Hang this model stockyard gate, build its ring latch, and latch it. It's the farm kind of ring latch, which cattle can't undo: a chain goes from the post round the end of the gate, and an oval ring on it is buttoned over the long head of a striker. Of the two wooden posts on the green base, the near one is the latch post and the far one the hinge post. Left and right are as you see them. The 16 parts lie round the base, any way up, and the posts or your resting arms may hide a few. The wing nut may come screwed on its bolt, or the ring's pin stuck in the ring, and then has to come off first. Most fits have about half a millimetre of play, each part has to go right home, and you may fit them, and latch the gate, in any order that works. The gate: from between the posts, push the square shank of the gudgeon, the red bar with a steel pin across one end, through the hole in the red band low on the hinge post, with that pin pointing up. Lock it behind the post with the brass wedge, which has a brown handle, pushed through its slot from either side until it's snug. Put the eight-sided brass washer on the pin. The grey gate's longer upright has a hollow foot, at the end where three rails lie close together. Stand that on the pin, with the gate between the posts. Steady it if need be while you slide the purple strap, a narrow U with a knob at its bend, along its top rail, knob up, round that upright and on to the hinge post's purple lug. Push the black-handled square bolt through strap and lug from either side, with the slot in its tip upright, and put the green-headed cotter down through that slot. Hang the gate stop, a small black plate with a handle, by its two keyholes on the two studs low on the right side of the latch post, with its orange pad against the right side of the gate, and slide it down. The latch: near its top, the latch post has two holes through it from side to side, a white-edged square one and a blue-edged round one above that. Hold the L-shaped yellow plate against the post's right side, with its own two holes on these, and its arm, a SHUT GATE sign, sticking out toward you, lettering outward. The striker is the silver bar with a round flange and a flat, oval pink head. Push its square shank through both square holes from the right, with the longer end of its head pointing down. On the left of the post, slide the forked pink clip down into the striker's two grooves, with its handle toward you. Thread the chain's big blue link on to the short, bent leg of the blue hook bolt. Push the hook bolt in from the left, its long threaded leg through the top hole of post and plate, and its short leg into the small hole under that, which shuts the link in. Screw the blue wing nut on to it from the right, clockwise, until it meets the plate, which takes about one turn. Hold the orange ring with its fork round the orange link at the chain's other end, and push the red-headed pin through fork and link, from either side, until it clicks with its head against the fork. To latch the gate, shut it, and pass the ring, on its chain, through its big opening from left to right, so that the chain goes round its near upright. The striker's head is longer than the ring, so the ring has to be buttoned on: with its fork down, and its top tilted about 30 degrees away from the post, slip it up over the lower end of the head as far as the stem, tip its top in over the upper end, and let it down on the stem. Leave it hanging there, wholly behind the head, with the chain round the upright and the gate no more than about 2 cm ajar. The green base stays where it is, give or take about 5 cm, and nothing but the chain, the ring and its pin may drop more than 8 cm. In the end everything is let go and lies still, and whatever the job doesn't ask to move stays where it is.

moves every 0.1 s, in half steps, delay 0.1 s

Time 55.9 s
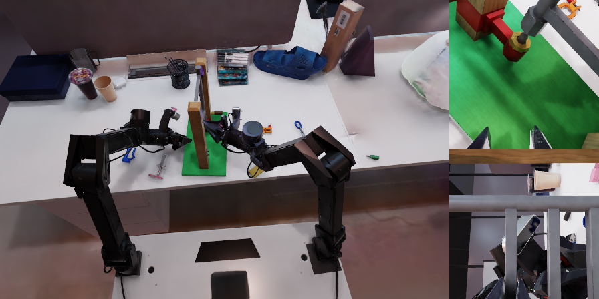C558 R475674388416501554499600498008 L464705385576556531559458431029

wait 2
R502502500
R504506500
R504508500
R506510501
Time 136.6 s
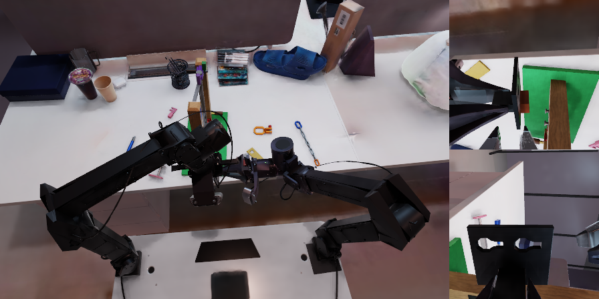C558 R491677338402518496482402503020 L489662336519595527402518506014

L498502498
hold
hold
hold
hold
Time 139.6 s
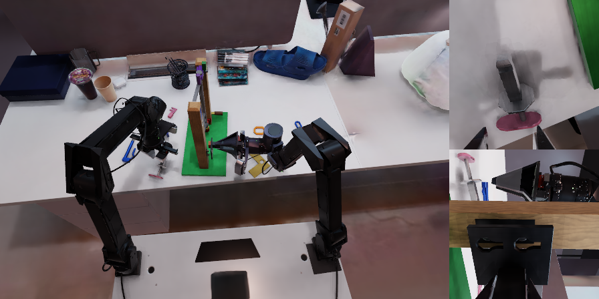C558 R485689369400501499499400500020 L439699360496599491591500458033

L507504513500484500500
L502502502498492500500
hold
hold
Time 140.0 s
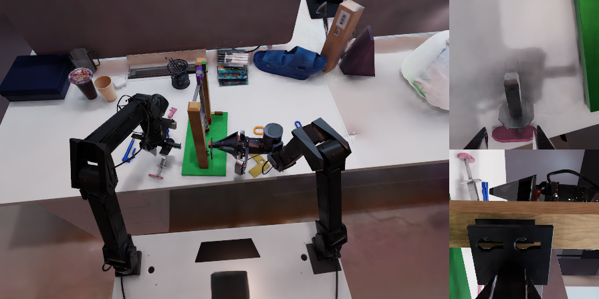C558 R485689369400501499499400500020 L441700363496599491594501467033

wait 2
R496500500
R494500499
R492500499498500500490
R490500501
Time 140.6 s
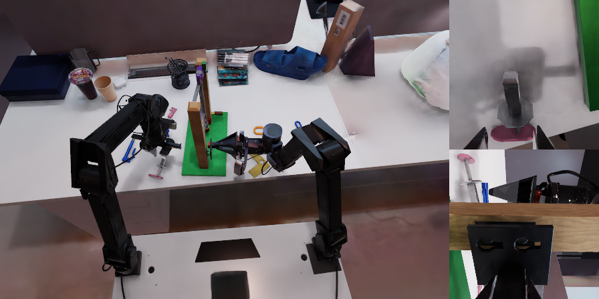C558 R485689369400500499500400501020 L441700362496599490594500467033

R488500501
R488502501
R490502501
R488500501
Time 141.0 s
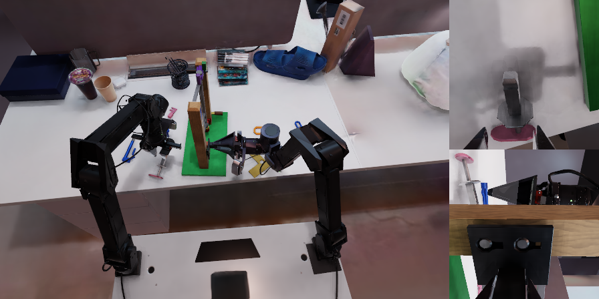C558 R483689369400501499499400501020 L441700362496599490594500467033

R494500501
hold
hold
hold
hold
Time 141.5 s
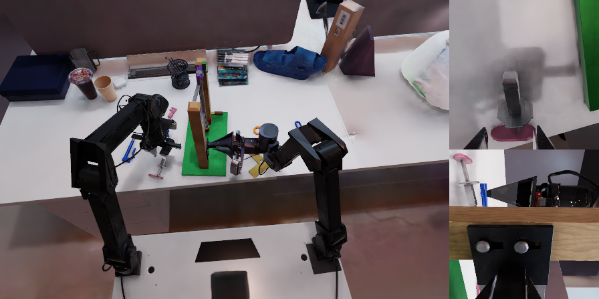C558 R482689369400500498500400501020 L441700362496599490594500467033

hold
R498506500
R500510500
R500514500
R500514500
R500512498498500500490
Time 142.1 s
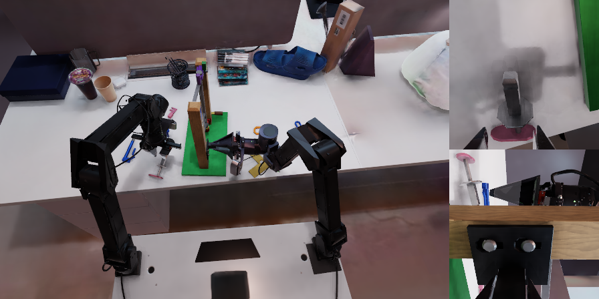C558 R482690369400500499500400501020 L441700362496599490594500467033

R502514498
R502512498
R500510498
R502504498
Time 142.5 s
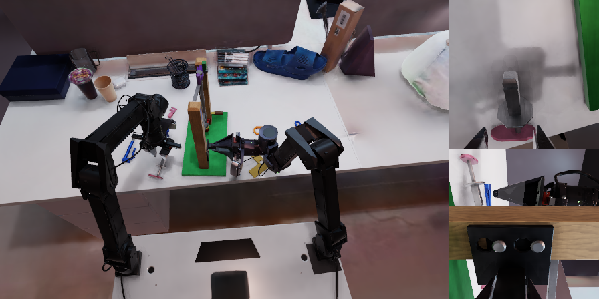C558 R482691369400500498500400502020 L441700362496599490594500467033

R502504498
R502504500
R502504498
R502504498
R500504498
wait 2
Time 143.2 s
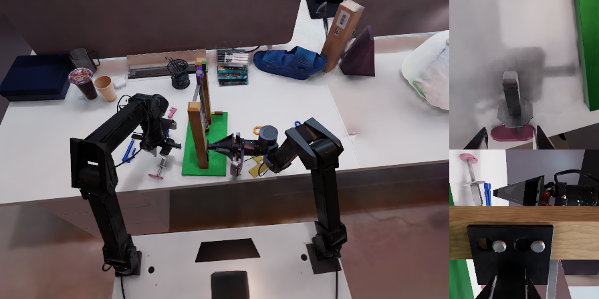C558 R482691369400500499500400502020 L441700362496599490594500467033

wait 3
L500522500
L498544498
L498550500500498500500
L498542504
L500532504
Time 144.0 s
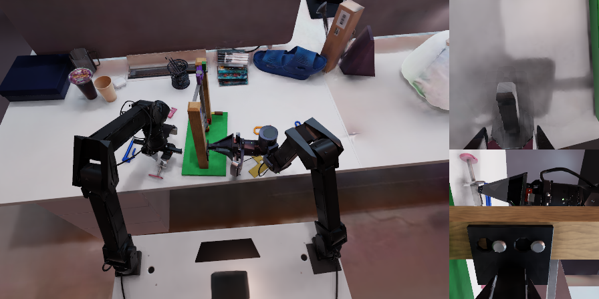C558 R482691369400500499500400501020 L440707361496599488595500468033

L500526502
L500516502502500498493
L500508502502500500493
L500504502500500500470
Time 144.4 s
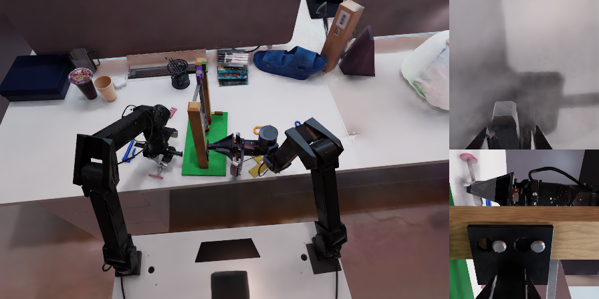C558 R482691369400500499500400501020 L440711361497599489595500468029

L500502502500500500473
L500502502500500500488
L500502502500500500490
L500502502500500500490
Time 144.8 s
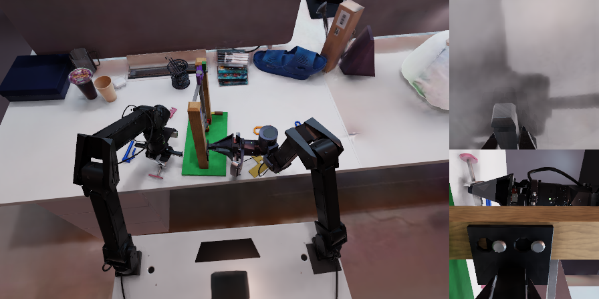C558 R482691369400500499500400501020 L440711361497599489595500468012

L500502502500500500490
L502486502
L502470502
L500460500
L498458496
L498464496
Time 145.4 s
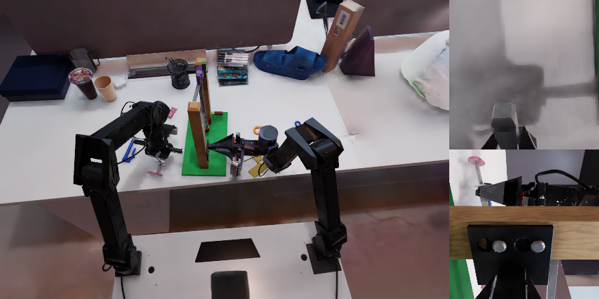C558 R482691369400500499500400501020 L440707362497599489595500468012

L498470496
L500482496
L500488498
L500490498
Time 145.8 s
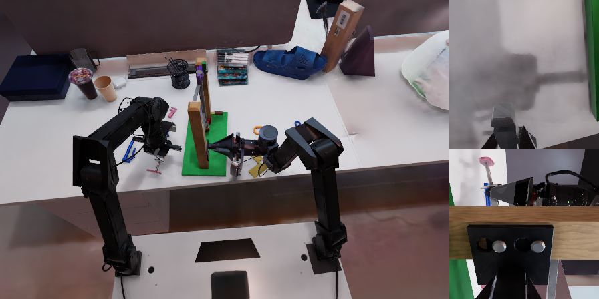C558 R482691369400500499500400502020 L440703362497599488595500468012

L500492498
L498492498
L500492498
L500494498
hold
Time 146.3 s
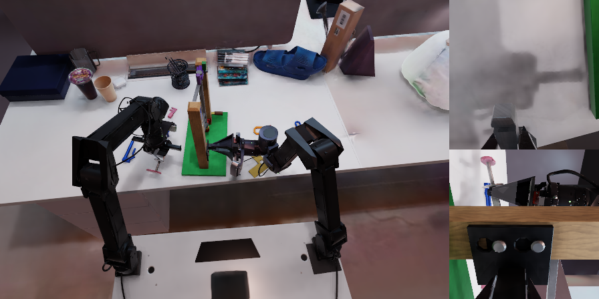C558 R482691369400500499500400502020 L440703362497599488595500468012

hold
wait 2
R502502500498500498514 L504488496523492496490
R502502500498500498510 L507476493543482491490
R502500500500500500507 L523452492564474485490
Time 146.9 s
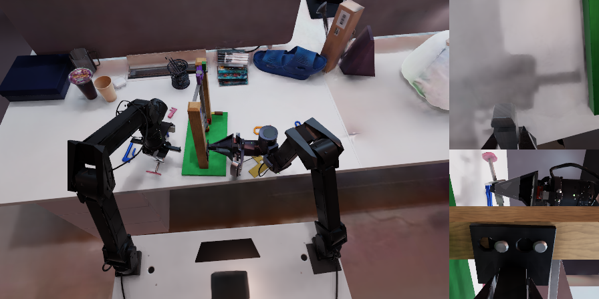C558 R482692369400501499499400503026 L440701360498600496596501471012

R502492502 L539440494574472482490
R518490502 L555426490575470474490
R534492500 L559418490574470466490
R548492499 L562414488569470455490
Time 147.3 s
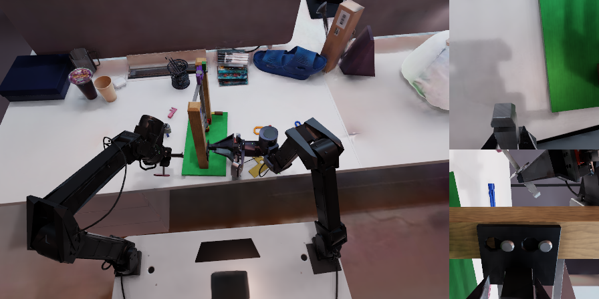C558 R483693369400502499498400503030 L449691355509591539599496487012

R552490504500500502500 L564412489564472449490
R538468500488504501500 L564412489555474439490
R517440490480504502500 L561410490552478431490
R507408473460508502500 L557410492544482424490
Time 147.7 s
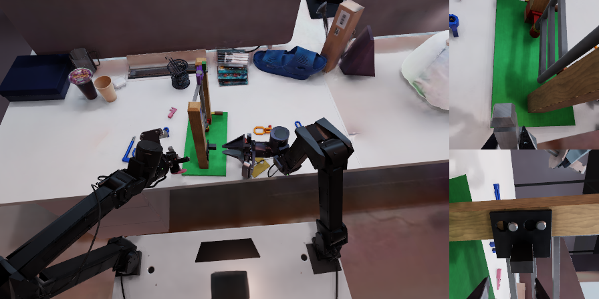C558 R492691367400503499497401511030 L462677351527564572594467495012

R508394461439514502500 L555408494541486422490
R507396452425518502500 L551408497537492421490
R507410452417520503500 L546410499535494419490
R505426454415522503500 L534420502530498429490
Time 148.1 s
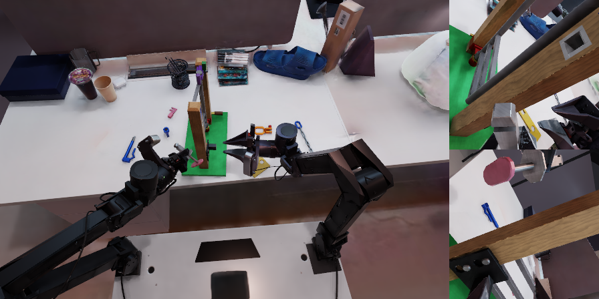C558 R493674357400504505499413549030 L474662349544530585570430488012

R501432456417524505500 L522430502525500438490
R496438459417526505505 L512446503519500454490
R496440463417526507505 L508458503516500465490
R495444475429524508500 L504472502512500481490
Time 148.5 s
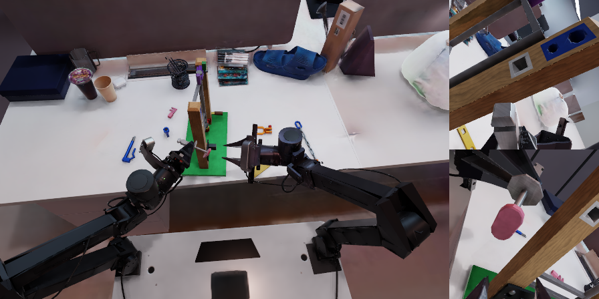C558 R492663347402510515508450586032 L478652349549504587544413479012

R494446481443522510500 L500482502507500489490
R495456489461518508500 L500488502505500494490
R496458496475514509500 L500490502
R498466504489510509500 L500490500
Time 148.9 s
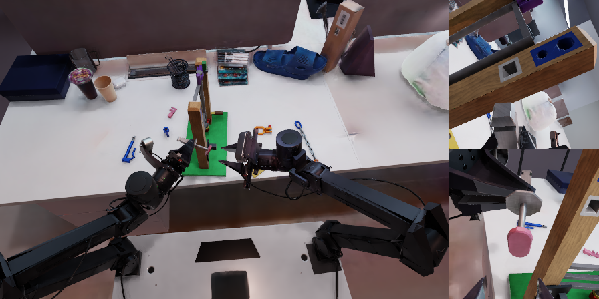C558 R491658342404516521519484597034 L479650349549499587539411477012

R499466506501506508500 L502490500
R499466508507504507500 L502492500
R499466506507502509500 L500496502
R499466506509502509500
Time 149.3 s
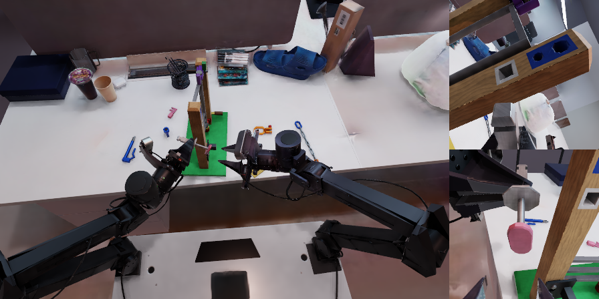C558 R491658342404518523522490597034 L479649349549497587538411476012

R499466506509502509500
R497472506507502507500
R500482504506500505500
R500492502
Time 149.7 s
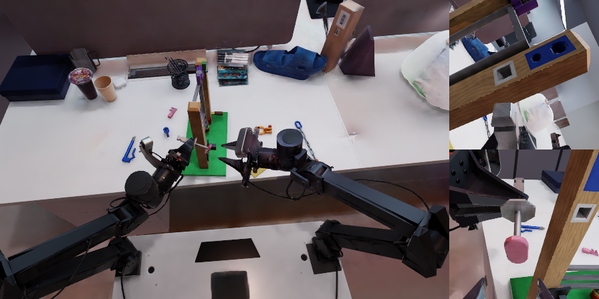C558 R491654343404514524523487597034 L479649349549497587538411476012

hold
hold
hold
hold
R485502504498500500500
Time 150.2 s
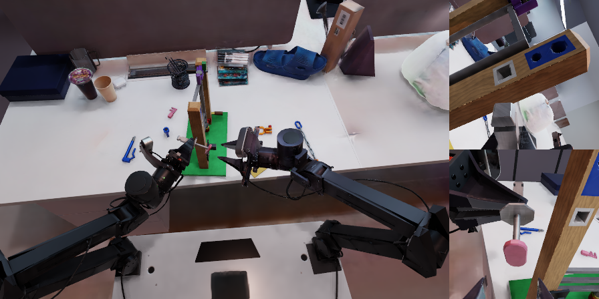C558 R491653343404513524522487597034 L479649349549497587538411475012

R469504509498500502500
R469504511
R475502511
R479500512
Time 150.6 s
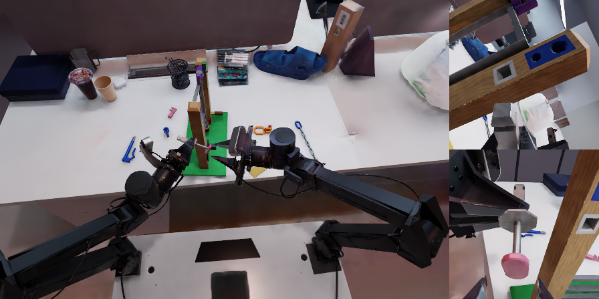C558 R486654344404513523522487597034 L479649349549497587538411475012

R479504510
R481504508
R483502506
R489502507
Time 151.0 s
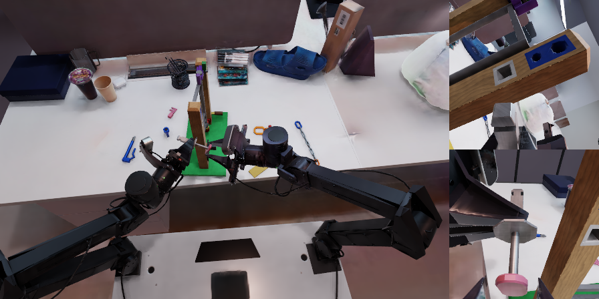C558 R482655345404513523522487597034 L479649349549497587538411475012

R493502505
R498502504498504500466
R500500502498502500466
R500500502498502500480
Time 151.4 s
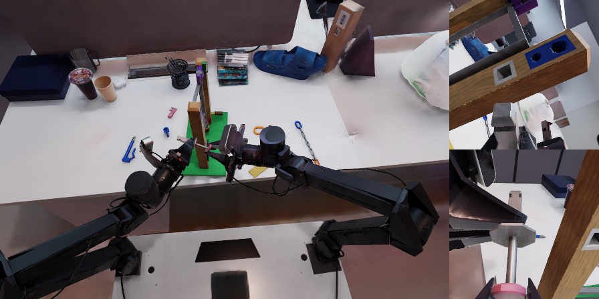C558 R481655346404513524522487597021 L479649349549497587538411475012

R500500500498502500480
R500500502498502500480
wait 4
L500500498500498500514
L498500498500498500511
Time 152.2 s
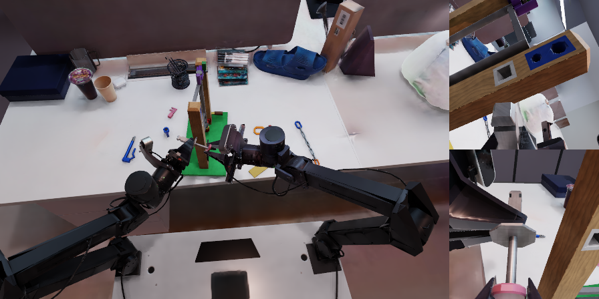C558 R481655346404513524523488597021 L479649349549497587538411475013

L498500498500500500508
hold
L495504489
L490506479
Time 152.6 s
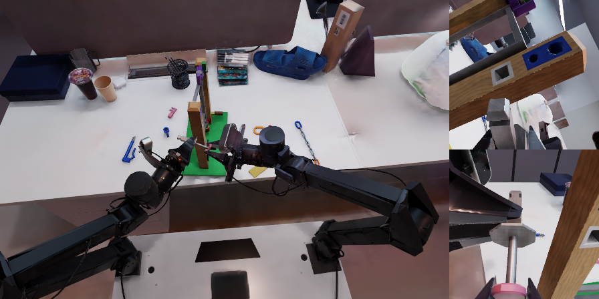C558 R481655346404514525524489597021 L478648349549496587537411475022

L485508470
L481510468
L485512474
L488514481
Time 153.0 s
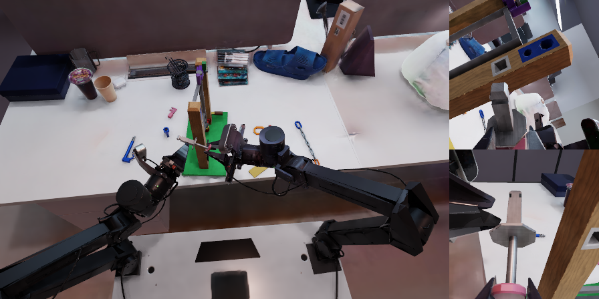C558 R481655346404513525523489597021 L475648343549494587536410474022

L495512489
L498510498
L500508500
L500508500
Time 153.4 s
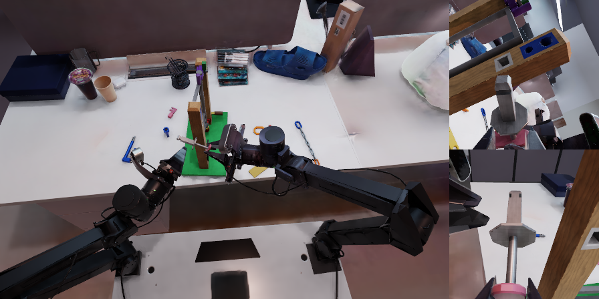C558 R481655346404513525523489597021 L474648341549495587536411474022

L500508500
L500506500
L500504500
hold
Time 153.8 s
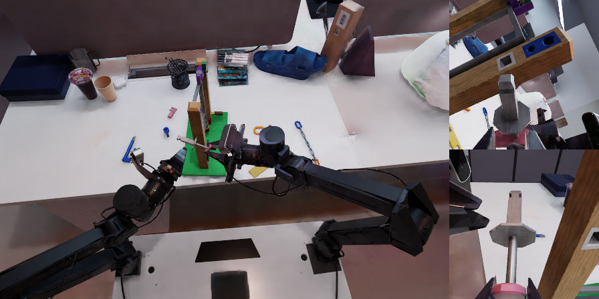C558 R481655346404513525523489597021 L474649341549496587537411475022

hold
hold
R526486501500504500490
R554472502498508498490
R591462498494514495490 L516516502502504520500
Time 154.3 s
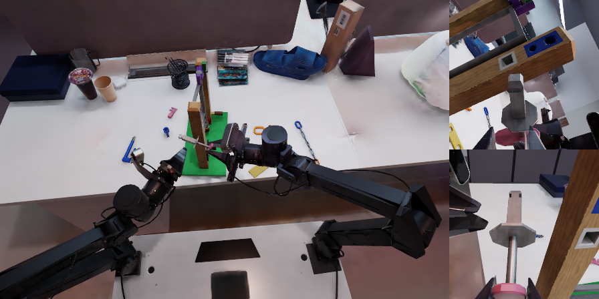C558 R484652346404513526525488596021 L474649341549496587538411475022

R613466492491518493490 L532532503502510540500
R626474487489524493490 L556548506501518562510
R628488484485528490490 L572554506504526575510
R619508495481536490490 L586562507505532581511
